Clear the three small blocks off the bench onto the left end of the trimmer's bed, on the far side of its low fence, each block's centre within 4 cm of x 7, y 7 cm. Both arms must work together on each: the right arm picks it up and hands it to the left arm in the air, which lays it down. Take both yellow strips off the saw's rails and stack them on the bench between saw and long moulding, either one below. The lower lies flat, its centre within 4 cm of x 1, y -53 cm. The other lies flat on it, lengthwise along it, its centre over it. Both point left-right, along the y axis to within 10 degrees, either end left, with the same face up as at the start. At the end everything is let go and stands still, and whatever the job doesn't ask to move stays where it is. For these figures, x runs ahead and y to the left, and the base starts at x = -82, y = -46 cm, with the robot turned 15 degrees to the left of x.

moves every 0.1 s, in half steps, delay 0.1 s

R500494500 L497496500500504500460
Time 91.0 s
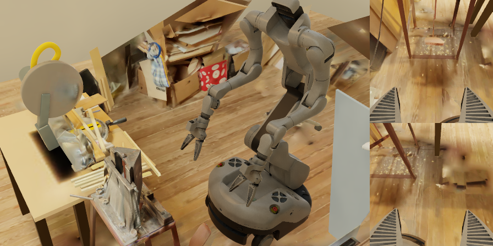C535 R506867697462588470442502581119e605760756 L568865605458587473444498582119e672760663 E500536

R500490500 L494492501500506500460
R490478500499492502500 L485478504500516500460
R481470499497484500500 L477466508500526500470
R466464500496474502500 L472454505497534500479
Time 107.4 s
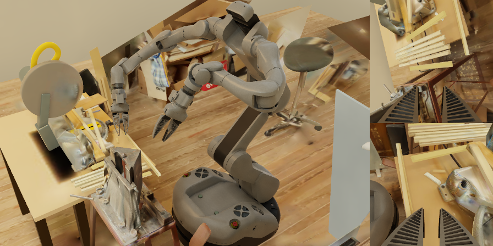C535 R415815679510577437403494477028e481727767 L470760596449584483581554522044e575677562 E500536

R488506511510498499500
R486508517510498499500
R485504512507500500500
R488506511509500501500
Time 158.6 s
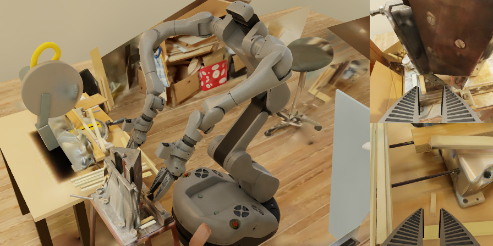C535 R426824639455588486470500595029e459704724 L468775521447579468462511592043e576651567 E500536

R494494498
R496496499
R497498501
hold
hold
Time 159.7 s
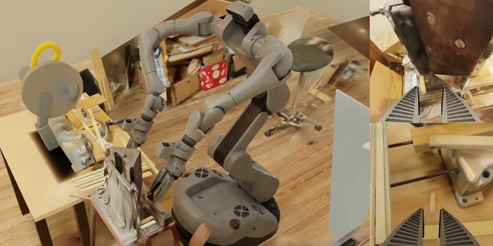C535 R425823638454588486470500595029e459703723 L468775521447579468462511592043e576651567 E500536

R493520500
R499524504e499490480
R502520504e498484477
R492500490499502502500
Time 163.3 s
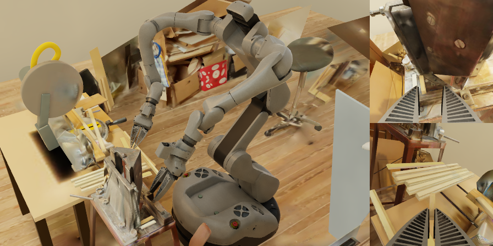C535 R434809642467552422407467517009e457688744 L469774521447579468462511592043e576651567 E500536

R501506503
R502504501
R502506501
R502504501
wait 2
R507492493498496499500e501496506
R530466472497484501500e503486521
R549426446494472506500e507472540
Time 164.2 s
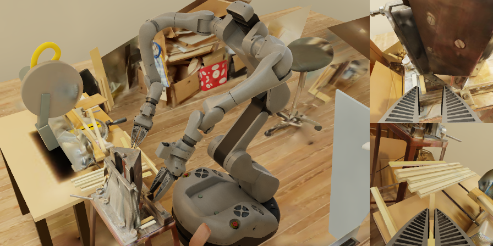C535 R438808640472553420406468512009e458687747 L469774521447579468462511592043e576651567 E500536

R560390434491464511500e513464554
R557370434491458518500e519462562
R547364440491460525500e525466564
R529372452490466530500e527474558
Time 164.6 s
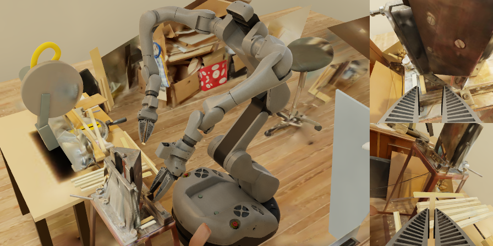C535 R452785627492546412411457485009e461682757 L469774521447579468462511592043e576651567 E500536

R515396467493476526500e523482546
R500430481495486518500e516490530
R497466491497496508500e507494514
R496488495
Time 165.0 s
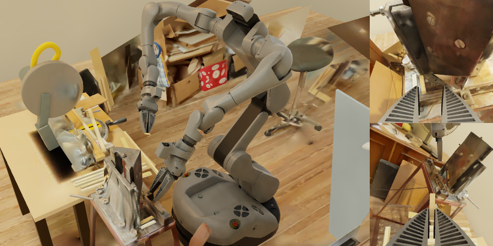C535 R455771623497543410420445476009e464679764 L469774521447579468462511592043e576651567 E500536

R498494496
R498494496
R498494496
R498494496
R498494499
hold
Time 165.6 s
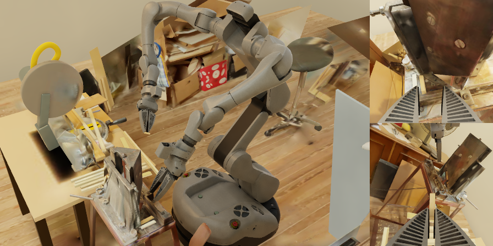C535 R455770622497542410420445477009e465679764 L469774521447579468462511592043e576651567 E500536

hold
hold
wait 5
L493502522499508497500e497498501
L476508577497526491500e482494505
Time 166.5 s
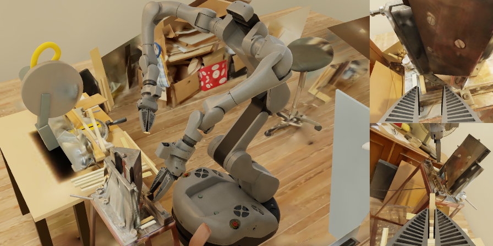C535 R455770622497542409420445477009e465679764 L469775522447579469463512592043e575651568 E500536

L458516652493552481500e465490510
L460526711488572471500e447488518
L480530740480586465500e436488525
L501528740469594463500e428490530
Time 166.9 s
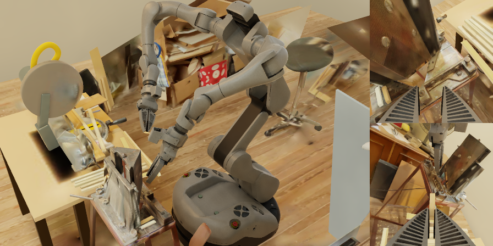C535 R455770622497542409420445477009e465679764 L460777560450585485512524596043e567648571 E500536

L516516721461596468500e427494536
L519502691455592473500e427498538
L510484660453584484500e432502539
L497470632457572493500e440504537
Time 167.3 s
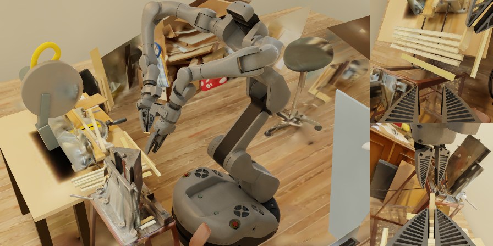C535 R455770622497542409420445477009e465679764 L460775599456589486570543557043e554647578 E500536

L489462608462558499500e449506534
L485462581471542505500e462506525
L493478551483524503500e476506515
L499492523494510501500e491504506
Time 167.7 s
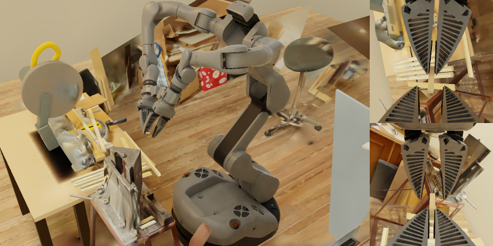C535 R454770622497542409420445477009e465679764 L458767616450585482581553524043e546647583 E500536

L500500507
hold
hold
hold
L498500503500500500479
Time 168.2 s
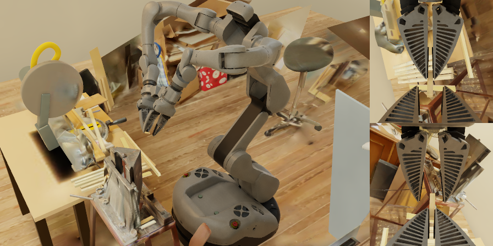C535 R454770622497542409420445477009e465679764 L458767617450585483582553522043e546648584 E500536

L498500503500500500479
L498502503500500500491
Le494468524
Le493460529
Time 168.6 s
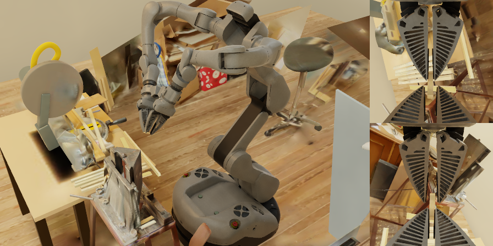C535 R455770622497543410420445477009e465679764 L459769617450585483582553523021e545647585 E500536

L492490502499500502479
L496494499500500500479
L499502497500500500492
L499502497500498500492e498482513
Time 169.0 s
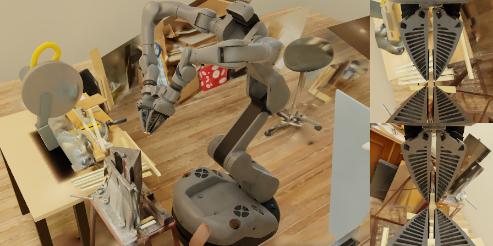C535 R454770622497543410420445477009e465679764 L457767618449585483582553522009e545643587 E500536

L499502497500498500492e498482513
hold
hold
hold
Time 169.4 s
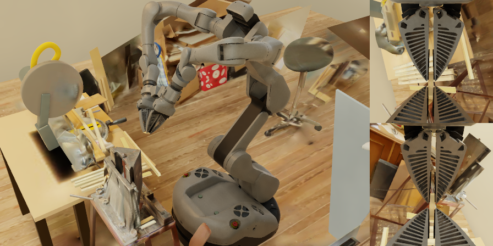C535 R454770622497543410420445477009e465679764 L457767618449584483581553522009e544642588 E500536

hold
hold
R499500497500500500531
R499500497500500500531
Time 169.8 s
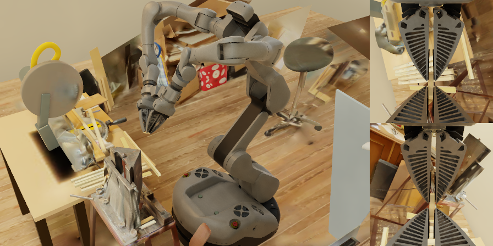C535 R454770622497543410420445477020e465679764 L457767617449584482581553523009e544642589 E500536

R498500499500500500518
Re505512508
Re505512508
R502510504
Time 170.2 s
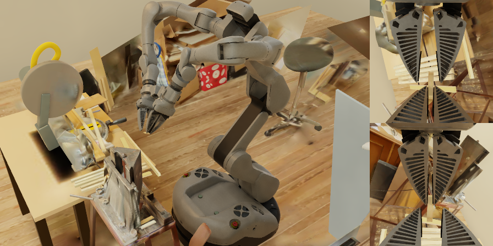C535 R454769622497542409420445477037e465680765 L457767617450584482581553523009e544642589 E500536

R503506502
R502506501
R502504501
hold
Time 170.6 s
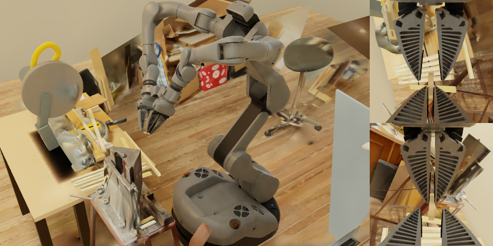C535 R454770622497543410420445477037e465680765 L457767617450584482581553523009e544642589 E500536

hold
hold
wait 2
L502506489506494499492e505502492
L507516457516478498492e521506475
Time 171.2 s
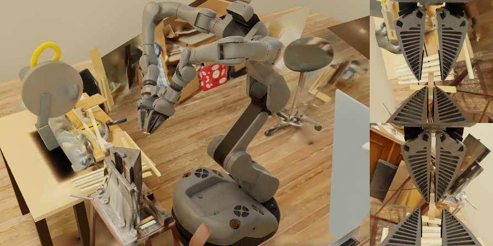C535 R454770622497542410420445477037e465680765 L458768617450585483581553524009e546642587 E500536

L509524413529454500492e541512455
L508526374541432503492e562518438
L506524341551416509492e580526428
L507520314556402517492e596534426
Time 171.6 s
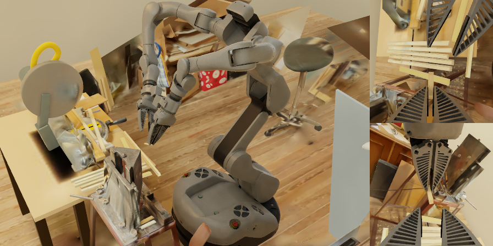C535 R454770622497542410420445477037e465680765 L461774595457589487561540569009e556646578 E500536

L514514287554394523492e606540433
L533514266549392527492e609546442
L555516261541394529492e606546454
L572518280531406525492e593544467
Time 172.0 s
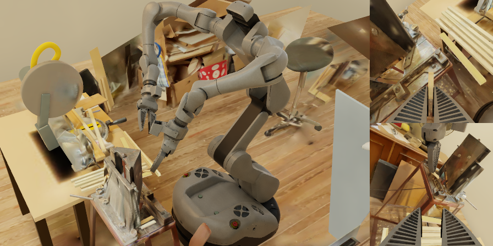C535 R454770622497542410420445477037e465680765 L468779550452586484489512599009e575653567 E500536

L573518326521426519492e572536480
L555514390511454512492e545524489
L527510455504482505492e519510496
L505500489
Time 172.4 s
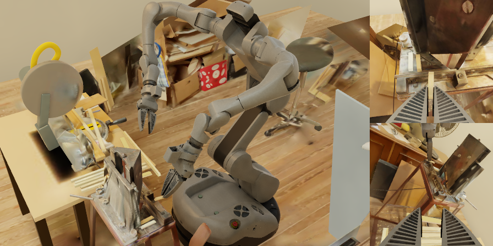C535 R455770622497542410420445477037e465680765 L479782526452584475454500589009e586658564 E500536

hold
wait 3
R496502499e498500496
R486504496501502498500e494498491
R471506490502508497500e489498483
